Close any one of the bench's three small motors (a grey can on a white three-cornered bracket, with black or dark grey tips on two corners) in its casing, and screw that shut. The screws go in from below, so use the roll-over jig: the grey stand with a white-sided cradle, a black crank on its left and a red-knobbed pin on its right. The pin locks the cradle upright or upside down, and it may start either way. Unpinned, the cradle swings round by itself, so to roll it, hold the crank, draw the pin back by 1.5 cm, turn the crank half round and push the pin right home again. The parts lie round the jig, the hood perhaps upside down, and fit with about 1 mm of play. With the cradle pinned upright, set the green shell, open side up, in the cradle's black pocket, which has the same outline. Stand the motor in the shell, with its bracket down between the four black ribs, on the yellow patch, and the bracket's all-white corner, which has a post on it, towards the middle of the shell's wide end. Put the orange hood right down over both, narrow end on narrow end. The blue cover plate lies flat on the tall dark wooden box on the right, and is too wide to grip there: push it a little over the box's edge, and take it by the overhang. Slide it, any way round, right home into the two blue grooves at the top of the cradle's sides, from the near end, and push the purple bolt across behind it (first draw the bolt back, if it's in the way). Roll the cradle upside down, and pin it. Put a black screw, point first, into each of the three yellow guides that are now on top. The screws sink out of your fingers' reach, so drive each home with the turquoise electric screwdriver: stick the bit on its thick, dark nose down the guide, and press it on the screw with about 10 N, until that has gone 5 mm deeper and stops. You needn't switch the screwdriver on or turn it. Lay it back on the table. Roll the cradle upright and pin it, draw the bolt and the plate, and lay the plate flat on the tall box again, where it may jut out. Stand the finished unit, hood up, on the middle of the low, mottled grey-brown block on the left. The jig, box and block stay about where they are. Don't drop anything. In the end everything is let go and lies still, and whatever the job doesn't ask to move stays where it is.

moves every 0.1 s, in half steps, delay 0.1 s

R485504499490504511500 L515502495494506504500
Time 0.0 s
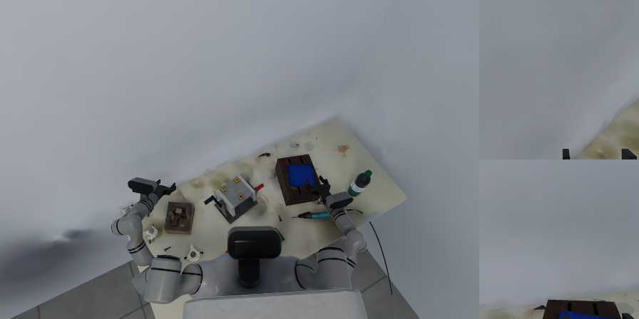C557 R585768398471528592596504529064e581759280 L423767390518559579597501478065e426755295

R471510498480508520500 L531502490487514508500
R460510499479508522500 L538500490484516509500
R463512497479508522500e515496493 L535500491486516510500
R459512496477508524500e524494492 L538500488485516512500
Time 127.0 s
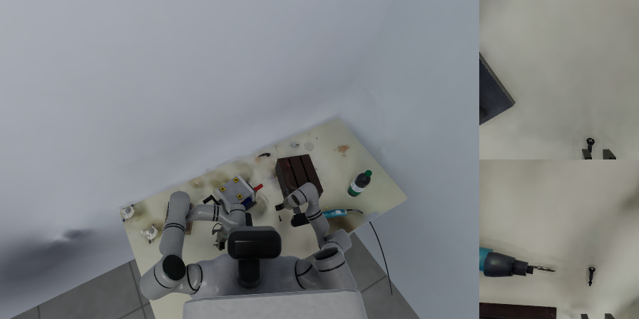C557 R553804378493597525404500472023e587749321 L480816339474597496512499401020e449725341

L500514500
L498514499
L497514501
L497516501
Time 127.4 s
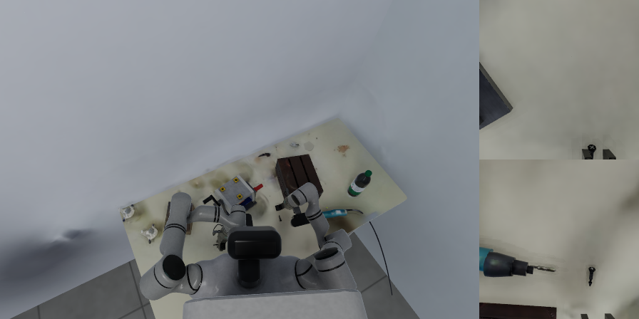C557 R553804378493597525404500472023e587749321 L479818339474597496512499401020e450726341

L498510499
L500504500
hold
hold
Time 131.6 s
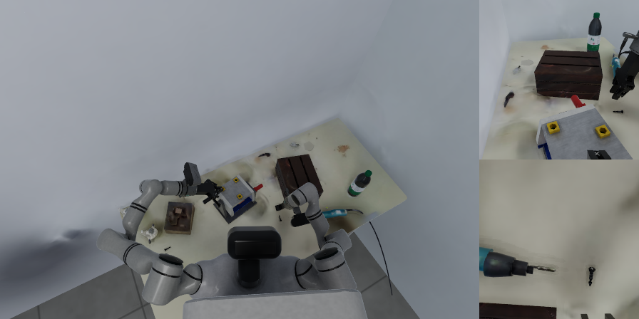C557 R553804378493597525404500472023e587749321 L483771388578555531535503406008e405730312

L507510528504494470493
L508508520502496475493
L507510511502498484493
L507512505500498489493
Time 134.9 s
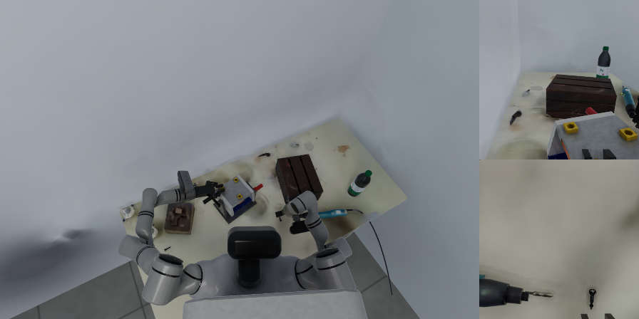C557 R554812372494597526403500476023e587753313 L484781393587535536539498408020e416742312

R502534477e517502476
R501526496e518494496
R506528508
R505520504 L500490500
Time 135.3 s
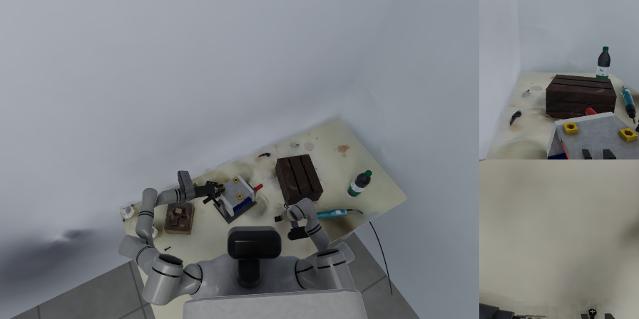C557 R554819369494596526402500478023e589754308 L484781393587535536539498408020e416742312

R502506501 L500480500
L497480501
Re512492508 L496486501
Re514490509 L497488501
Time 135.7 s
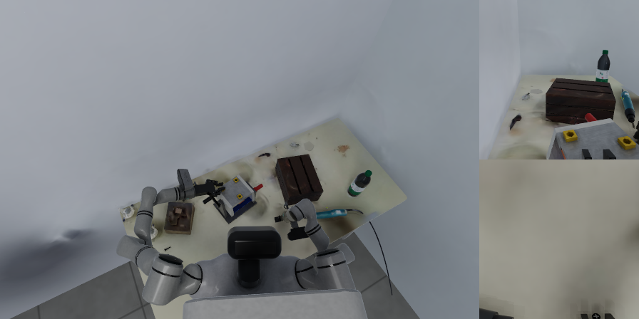C557 R554820369494597525402500478023e589754308 L484777393587534536539498408020e414741312

R504498501 L498488499
R500500500 L498490499
L497490501
L497492501
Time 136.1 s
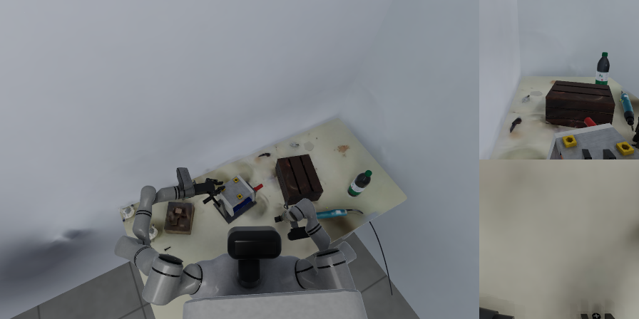C557 R554819370494596526402500478023e590753309 L484774393587534536539498408020e413740311

hold
hold
hold
hold
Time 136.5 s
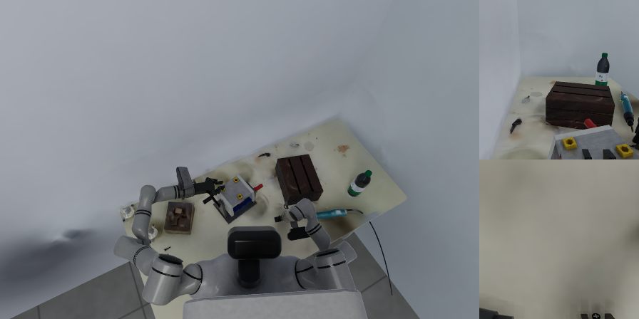C557 R554820370494597526402500478023e591753309 L484774393587535536539498408020e413740311

R500502500
R500506500
R501506498
R503508499
R502508501
R502508501
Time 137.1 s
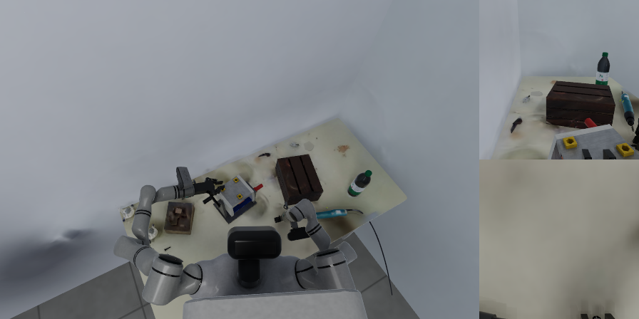C557 R554821370494597525402500478023e591753309 L484774393587535536539498408020e413740311

R500506500e507494505
R498506499e508494507
R500500500
hold
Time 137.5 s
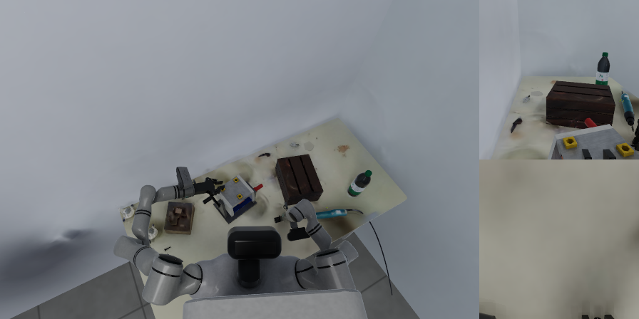C557 R554821370494596526402500478021e592753309 L484774393587535536539498408020e413740311

hold
hold
R500502500500500500479
R500502500500500500479
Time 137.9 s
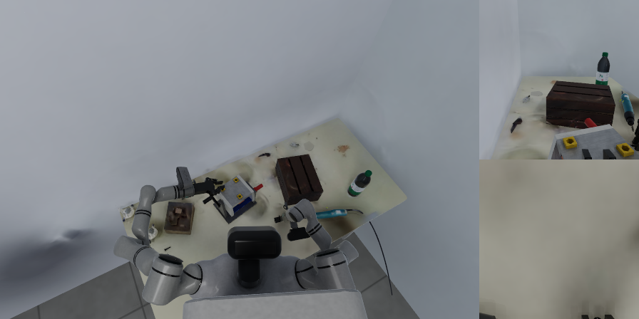C557 R554821370494596526402500478012e592753309 L484774393587535536539498408020e413740311

R500502500500500500489
R500500500500500500493
R500500500500500500493
R500500500500500500493
R495470502497504503493 L490506486499498504500
R490442503494508506493 L480512472497498509500
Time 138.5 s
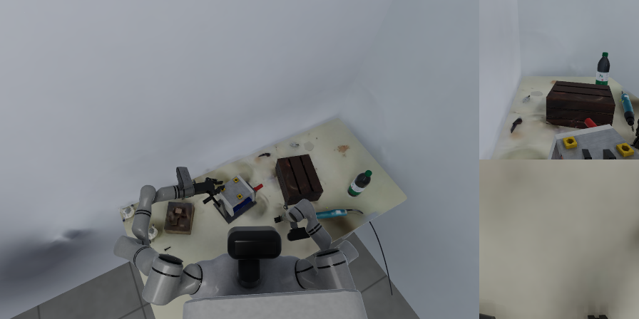C557 R554818369493597524402498480008e592752312 L483774391586536536539498408020e411740309

R489434507495508507493 L475516468496498511500
R483444505488514511493 L470516464497498514500
R476448506481522517493 L465520456497498516500
R471448509480524520493 L460522452495498515500
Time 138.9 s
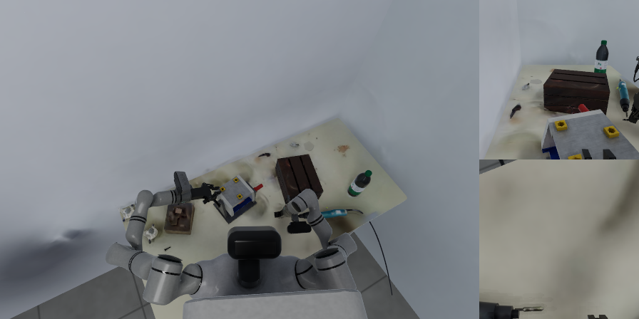C557 R551808370488598517401489492008e590749319 L478777385582544536540500408020e407739302

R474450508478524520493 L459522454495496515500
R472452507479524518493 L461522454496496518500
R470452506481524519493 L459524454496498518500
R468452508481524519493 L459524456495498515500e489496458
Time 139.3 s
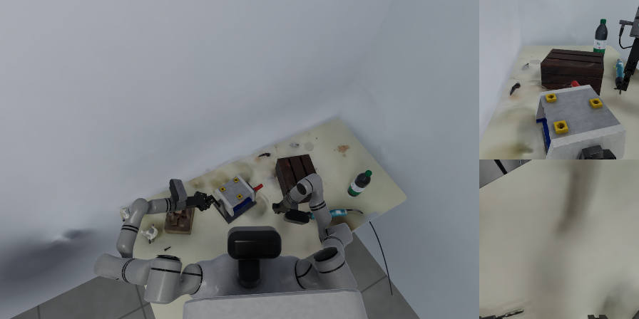C557 R544797372474597504405474516008e586744329 L469781374575556536542502409020e402736292

R469454508479524518493 L459524456495498513500e491498459
R466456511478524520493 L461522454495498513500
R464458511480524520493e503470529 L459522454495498513500
R462458510481524519493e506470524 L458522457495498513500
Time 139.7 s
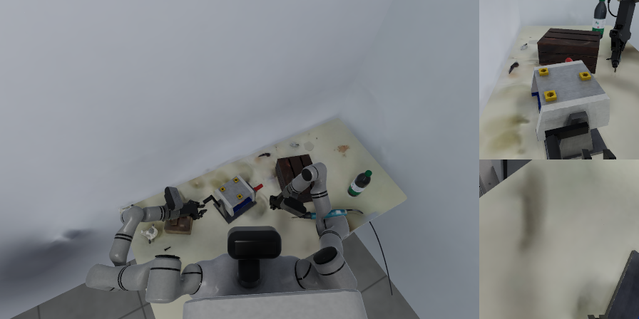C557 R537788373461592494414466538008e584739335 L461786365569563535543503410020e399734284

R466460513481524519493 L455522459495498513500
R463460514481526519493 L455520459495498513500
R462462512481526519493 L456522457495498513500
R460464511480524520493 L458522457495498513500e501496460
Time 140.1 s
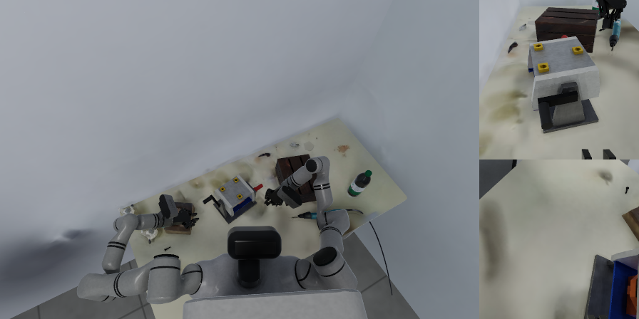C557 R531782375449586491427463557009e583735338 L453789358563570534544504410020e398731277

R461468509480524520493 L458522457495498513500e505496463
R460470511480524520493e502492505 L460522458496498511500
R458472511480524520493e501494503 L458524457495498513500
R464474513481526519493 L455522459495498513500
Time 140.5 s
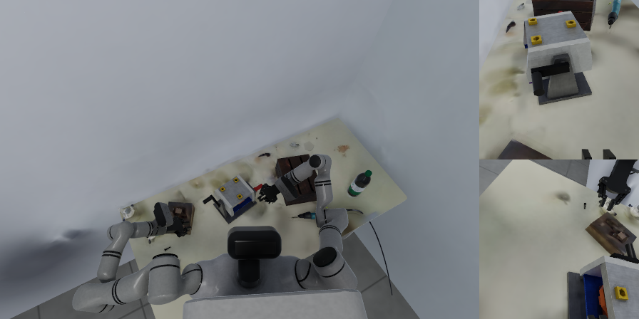C557 R522775378434574489447464577009e582734339 L444794349555577533545506411020e398728269

R462474512480526520493 L455522460495498513500
R461480509478524520493 L455522460495496513500
R463484508478524520493 L457522461495498513500
R463486508480524520493 L454522462495498513500
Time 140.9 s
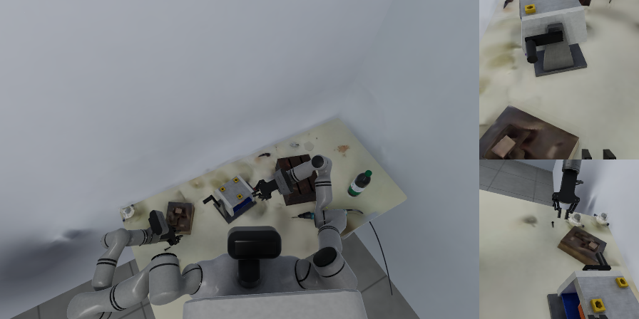C557 R515771380424565491464470589009e580736338 L436798342548582531546507411020e398725263

R465490509480526520493 L454522462495498513500
R468496508480526520493 L453522464495496515500
R470500506480524520493 L452522468496496518500e509496476
R470504506478524520493 L453522471495498520500e509498480
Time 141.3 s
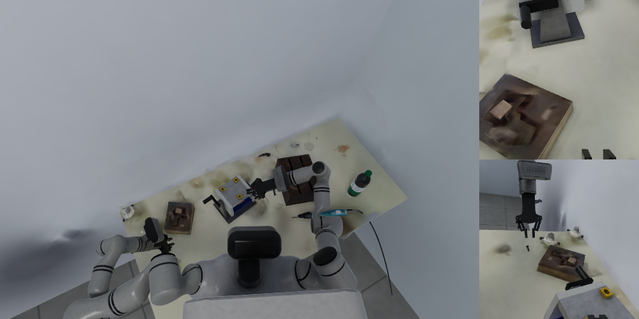C557 R509770382415552498486481597009e578742334 L426803335537588530547510412020e399723259

R472504507480524520493 L458522468494498517500
R482504502489516513493 L475514481497498509500
R485504501490514511493 L478512486497498509500
R483502505487516512493 L476512485496498511500
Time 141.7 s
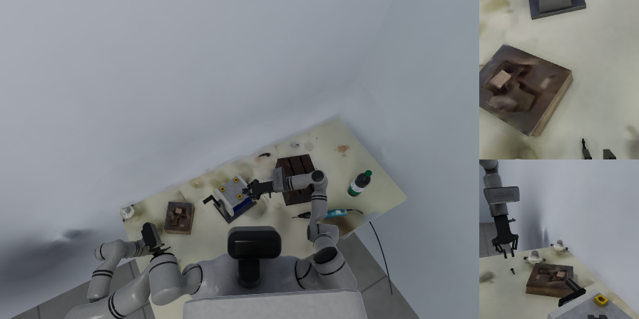C557 R505771383410543505501491600009e576747328 L419806330528592528547512413020e400722256

R483504505487516512493e502518475 L474514484496498511500
R490502503493510508493e510510482 L484508490498500506500
R497506501496506505493 L490506492498500506500
R499510504 L487506493498498506500
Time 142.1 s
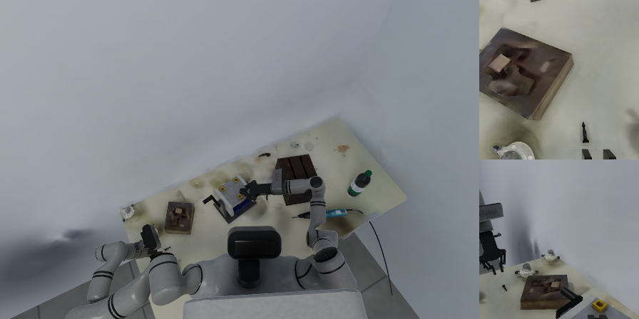C557 R503773384408538509509498600009e575750325 L415808328522594526547513413020e400721255

R496512501497502503493 L488508492498500506500
R496512501497504503493 L488506492498500506500
R496510501 L490506492
R496510501497504503493e515502493 L489506494499500504500
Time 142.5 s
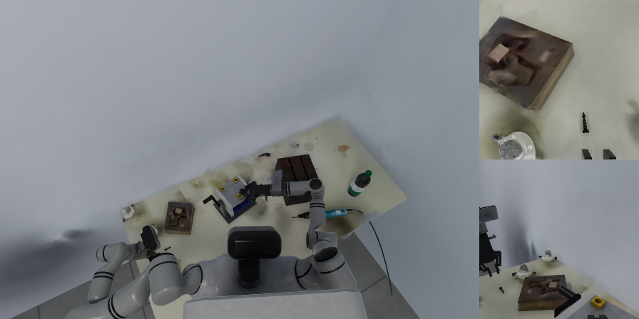C557 R502775384408537510511500599009e576751323 L412809327518595525547514413020e400721255

R496510501e520502492 L489508494496498505500
R503506503 L495504496
hold
hold
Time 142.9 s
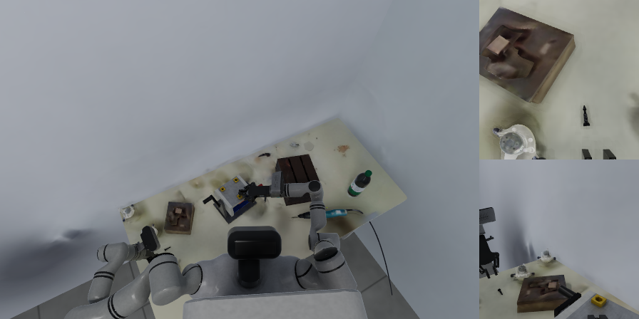C557 R502776384407536511512501599009e577751323 L411810326516596524547514413020e400721255

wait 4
R501506498
R501512498
R499510497
R497510497
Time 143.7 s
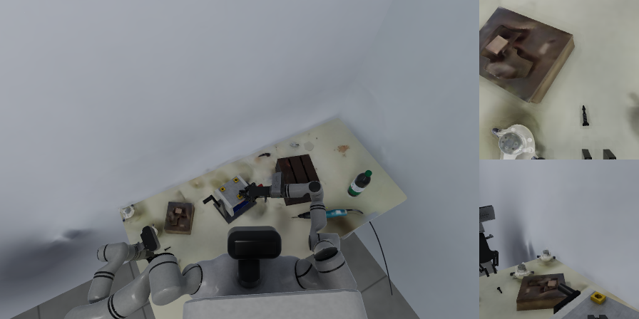C557 R502777384407536511512501599009e578751322 L411810326516596524547514413020e400721255

R499512497e512500496
R499510497e516498497
R503510503
R501512503
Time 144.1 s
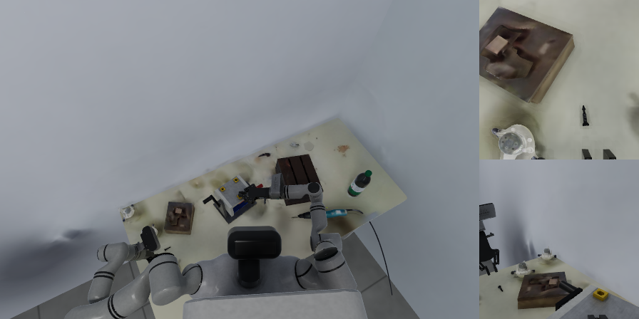C557 R502780384407536511512501599009e579751322 L411810326516596524547514413020e400721255

R500510500
hold
hold
hold
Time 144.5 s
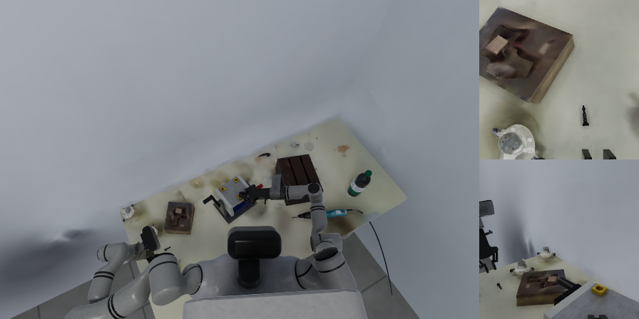C557 R502781384407536511512501599009e579751322 L411810326516596524547514413020e400722256

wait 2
R498500499500500500514 L513508511498496487500
R498500499500500500513 L528518523499492474500
R500500500500500500510 L537524532498490470500
L540528531496492471500
L529532525498494482500
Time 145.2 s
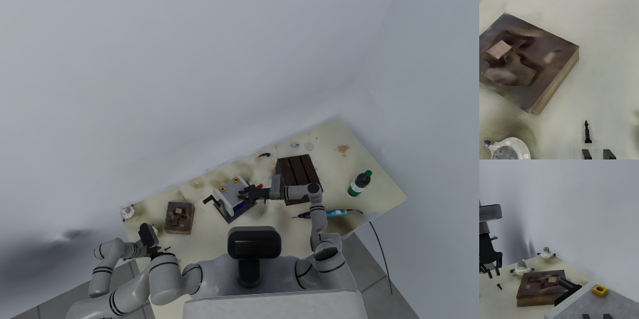C557 R502781384407536511512501599020e580751322 L417815331534591523554501416020e400727261

Re515496499 L522534516501498492500
Re517496500 L512522508
R505488504 L504508506
R501478498
